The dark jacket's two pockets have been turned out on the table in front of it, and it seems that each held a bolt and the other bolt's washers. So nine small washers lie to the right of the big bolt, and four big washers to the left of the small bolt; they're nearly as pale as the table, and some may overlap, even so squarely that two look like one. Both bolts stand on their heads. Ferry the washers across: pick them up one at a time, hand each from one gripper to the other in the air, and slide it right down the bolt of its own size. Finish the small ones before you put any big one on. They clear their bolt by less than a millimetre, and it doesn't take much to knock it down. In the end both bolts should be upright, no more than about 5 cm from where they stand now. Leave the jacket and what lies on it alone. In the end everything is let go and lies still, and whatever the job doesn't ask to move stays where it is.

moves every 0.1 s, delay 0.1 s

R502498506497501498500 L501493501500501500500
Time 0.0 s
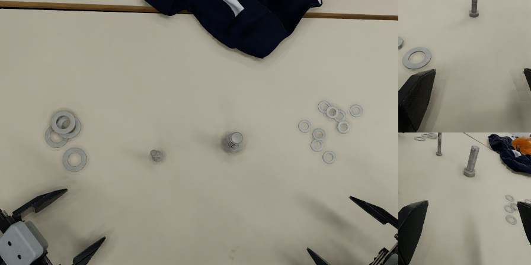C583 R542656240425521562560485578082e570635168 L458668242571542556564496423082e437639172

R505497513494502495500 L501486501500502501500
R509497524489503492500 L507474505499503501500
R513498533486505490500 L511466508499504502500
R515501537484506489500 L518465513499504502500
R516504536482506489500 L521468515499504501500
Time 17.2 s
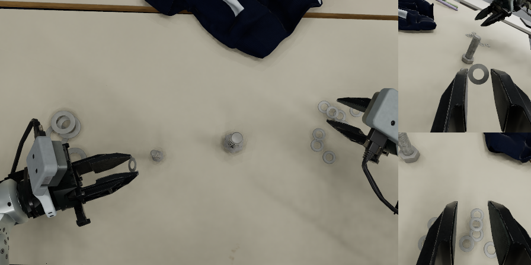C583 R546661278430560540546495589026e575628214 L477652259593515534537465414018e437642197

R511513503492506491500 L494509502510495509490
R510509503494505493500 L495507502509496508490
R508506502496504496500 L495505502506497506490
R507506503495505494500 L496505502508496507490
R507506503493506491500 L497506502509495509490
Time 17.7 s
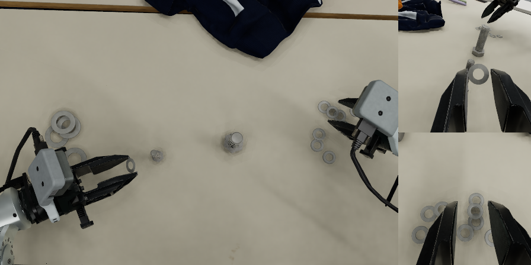C583 R548666279438570537550499586026e573626216 L476655259590520539543478412018e438643194

R507507503492506490500 L498506502511495511490
R506506502492506490500 L498505503511495511490
R506505501491506490500 L499505502511496510490
R506502501494505493500 L498503501508497507490
R506501501497503496500 L497502501504498505490
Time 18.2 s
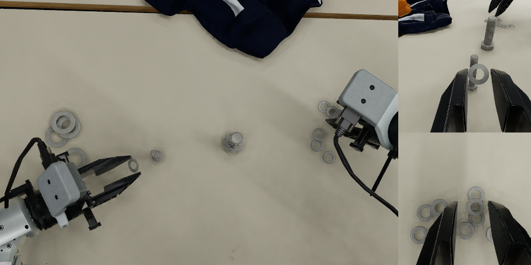C583 R548668279451581531556502583026e572625220 L477656259585525546548496413018e438644191

R505499501 L497502501502499503490
R504497502 L496502500
R505497502 L496502500
R504496503 L496502501
R504497503 L496502501
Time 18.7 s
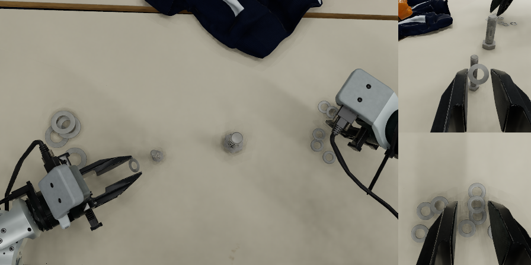C583 R548669279453583531556502583026e571625220 L477657259585526547549498413018e439644191

R504497502 L497501501
R503498501 L498501500
R501499501
hold
hold
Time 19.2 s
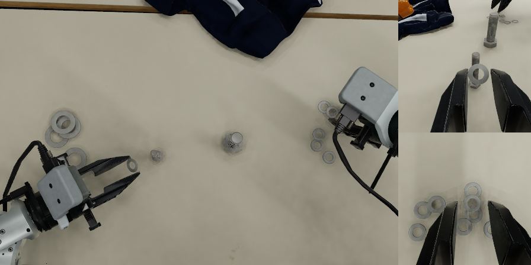C583 R549668279453582532557501582026e571624220 L476657259584526547549499413018e439644191

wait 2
L502500502
R500501500 L505500503
L508500504
L507501502
R499502500 L508501502
R499503500 L509500503
R500503500 L510500504
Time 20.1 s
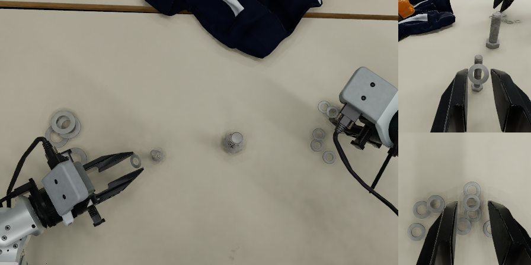C583 R549669280453582532557501582026e571625220 L478657261584527548550499413018e439645192

R500503500 L510500503
R500504499 L510500503
R499503499 L509500502
R499504499 L509499502
R500505499 L509499502
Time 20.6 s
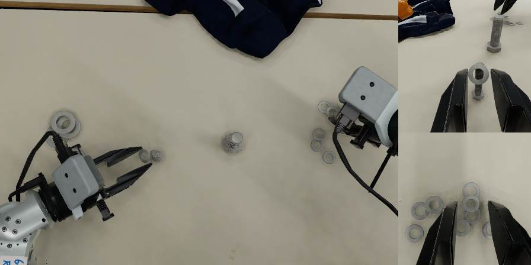C583 R549669280453582532557501582026e571625221 L481657262584527548550499413018e440645194

R500505499 L509499502
R500506498 L509499502
R500505498 L508499502
R500505498 L507499501
R501505497 L505500500
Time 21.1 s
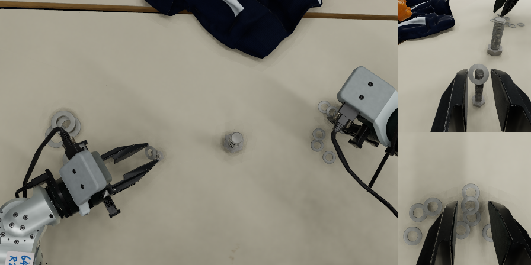C583 R549670280453582533557500582026e571625221 L483657263584527548550499413018e441646195

R500505497 L504499500
R500504497 L504499500
R500504497 L504499500
R500503498 L503499500
R500502499 L502499500
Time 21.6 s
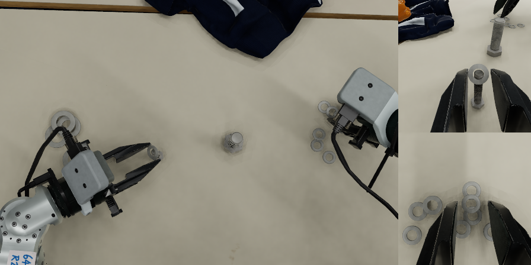C583 R549671280453582532557501582026e571625221 L484657263584527547549499413018e441646195

hold
hold
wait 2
L501501500498500503490
L501502500496500506490
L501503500494500512490
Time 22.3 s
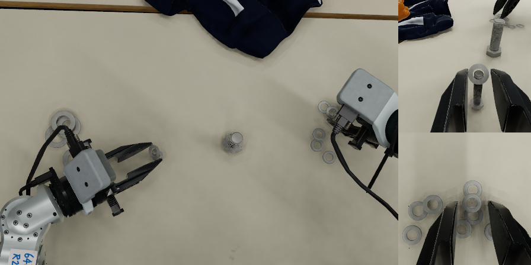C583 R549671280453582532557501582026e571626220 L484657263584529546549498413018e441645197

L499504500492499516490
L498503499490499519490
L498504498489499520490
L498505498489499520490
L497505498489499520490
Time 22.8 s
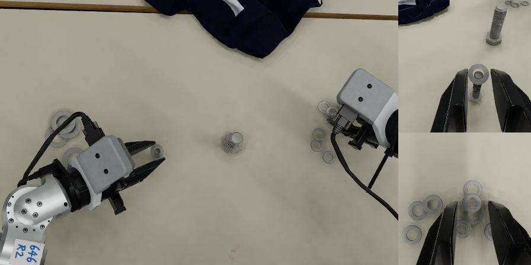C583 R549671280453582532557501582026e571626220 L485657264574555540549498413018e438640205

L496506498489499520490
L494507498488498520490
L493508498489498518490
L493507499491498515490
L493506500494497509490
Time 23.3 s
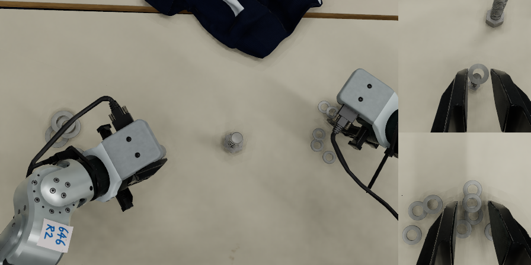C583 R549671280453582532557501582026e571626220 L486657263557577530548499412018e438633216

L493506500497497505490
L494505500498497502490
L500500500500500500490
hold
hold
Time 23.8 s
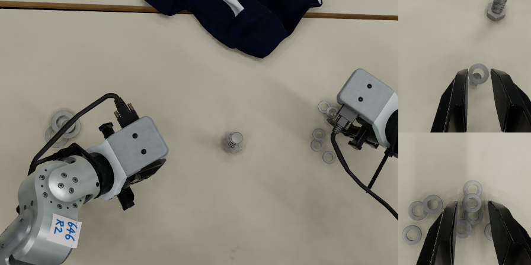C583 R549671280453582532557501582026e571626220 L485657263554579529548499412018e439631218

hold
hold
L498501501
L498501501
L498501501
L498501501
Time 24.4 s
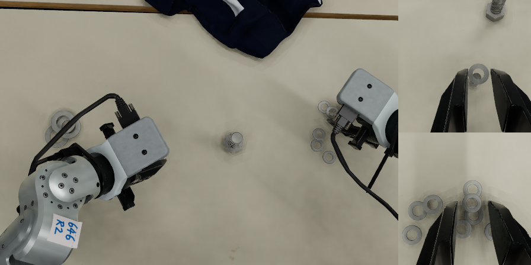C583 R549671280453582532557501582026e571626220 L485657263555579529548499412018e439631218

hold
hold
L499499500
L500498500
L500496500
L500494500
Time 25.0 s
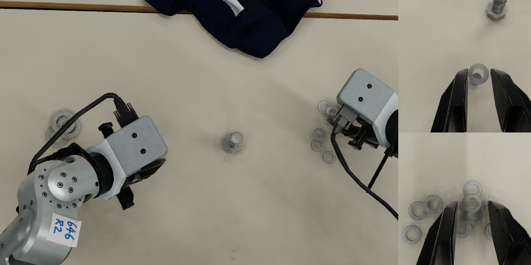C583 R549671280453582532557501582026e571626220 L485657263554579529549498413018e439631218

L501492500
L501490501
L500488501504501496490
L498487500506501493490
L494487498509501487490
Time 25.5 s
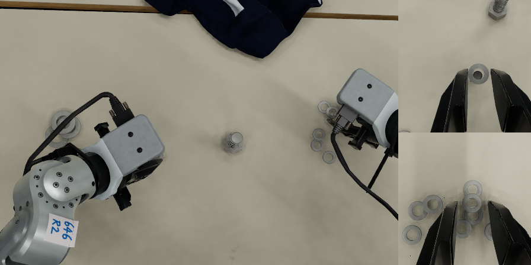C583 R549671280453582532557501582026e571626220 L483656263555578530550498414018e438632215

L490487496511501483490
L488489497512501481490
L490488499513501483490
L493487502512501487490
L496492502510501488490
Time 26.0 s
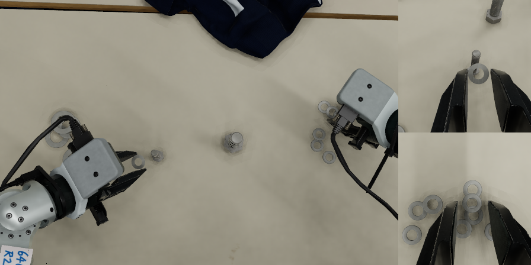C583 R549671280453582532557501582026e571626220 L478656260570560539551497414018e434638202

L498495501509501488490
L498498500509501488490
L498496501507501491490
L499497501508501489490
L500498501510500485490
